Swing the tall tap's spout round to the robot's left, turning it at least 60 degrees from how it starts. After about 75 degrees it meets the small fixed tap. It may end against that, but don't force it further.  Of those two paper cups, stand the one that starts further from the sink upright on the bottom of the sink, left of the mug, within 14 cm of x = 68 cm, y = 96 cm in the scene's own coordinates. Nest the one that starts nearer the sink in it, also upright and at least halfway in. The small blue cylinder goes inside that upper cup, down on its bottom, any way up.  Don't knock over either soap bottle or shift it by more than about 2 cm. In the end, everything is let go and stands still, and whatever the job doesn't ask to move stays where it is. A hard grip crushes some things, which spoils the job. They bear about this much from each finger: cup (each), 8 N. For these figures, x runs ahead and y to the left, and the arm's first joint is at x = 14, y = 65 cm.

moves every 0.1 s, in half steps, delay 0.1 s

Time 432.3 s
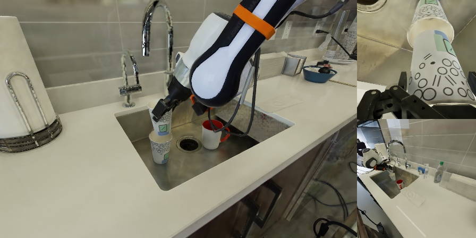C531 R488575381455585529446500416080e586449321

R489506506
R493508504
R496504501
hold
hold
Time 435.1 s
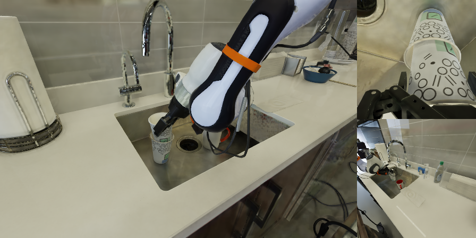C531 R489592381456585529447501415080e580458327

R485534505
R483522506
R483516506
R483512506
R485512505
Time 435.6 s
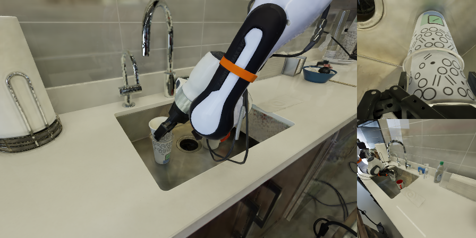C531 R488594381455584529447502415080e578461328

R485514505
R487514504
R491512505
R494508502
hold
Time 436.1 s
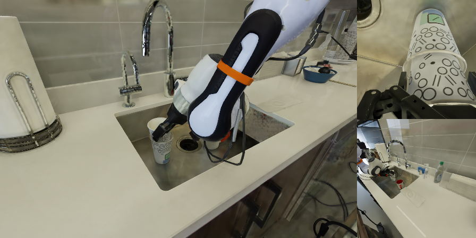C531 R487596381454584529446500416080e577463329

hold
R501494497
R502494499
R504496499
R504496499
R504496499
R504496499
R504496499
R504496499
R504496499
R504496499
R504496499
R504498499
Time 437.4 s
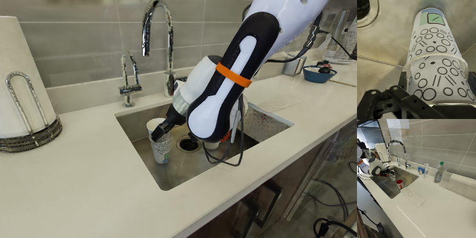C531 R486596382454584530446500416080e577464329

R506500498
R506500498
R506502498
R506500498
R504500499
hold
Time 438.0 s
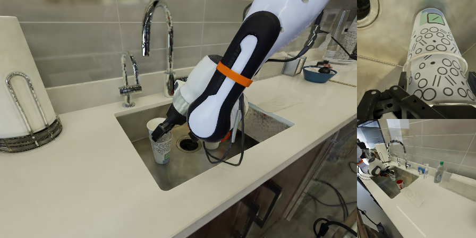C531 R486596381454584529446500416080e577463329

hold
hold
hold
R500502500500500500505
R500502500500500500505
R504508499
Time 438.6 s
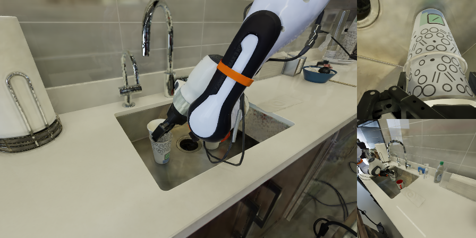C531 R487596381454584529446500416084e577463329

R507514496
R518518490
R526520483
R542512473
R553506463
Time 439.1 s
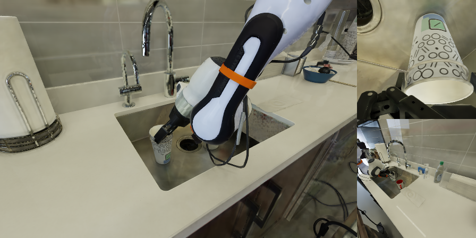C531 R490598380455584529446501416084e578462329

R550478462
R544450466
R535406471
R532374475
R532366475
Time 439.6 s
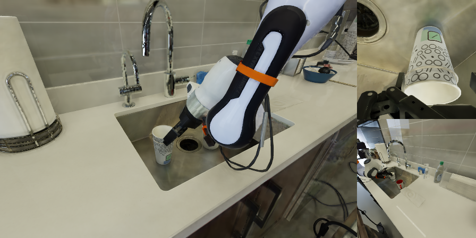C531 R497591375454584530447501415084e583455326

R535370473
R532402476
R527430480
R519464487
R512486492
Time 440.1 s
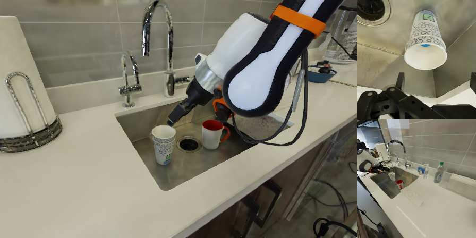C531 R501572372453583529447500415084e593442320

R506498498
hold
hold
R496500501
R494500500
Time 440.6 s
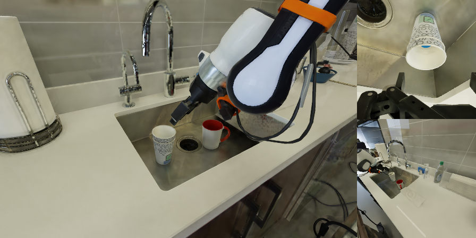C531 R502572372454584529446500416084e595441319

R494500500
R492500503
R493498504
R494498506
R496500506
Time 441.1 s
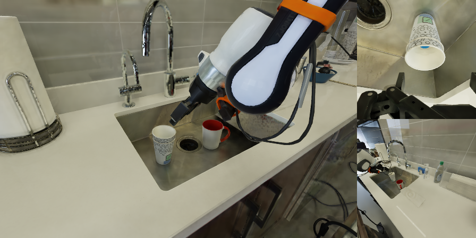C531 R502572371454584529446500416084e595441318

R497502503
hold
hold
hold
hold
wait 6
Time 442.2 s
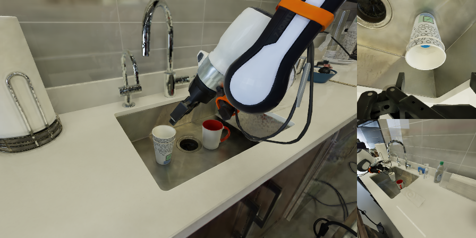C531 R502572372454584529446500416084e595441318

hold
hold
hold
hold
hold
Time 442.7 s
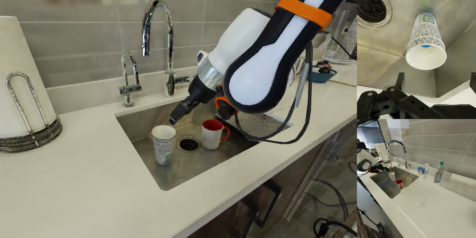C531 R502572372454584529446500416084e595441319

hold
hold
hold
hold
hold
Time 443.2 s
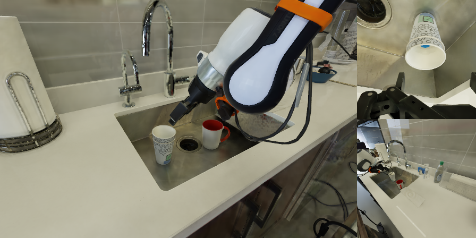C531 R502572372454584529446500416084e595441319

hold
hold
hold
hold
hold
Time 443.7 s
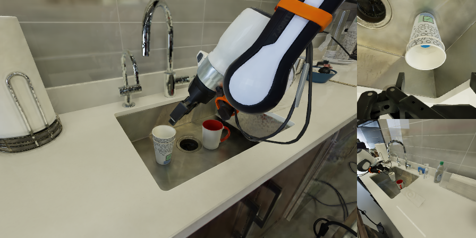C531 R502572372454584529446500416084e595441319

done
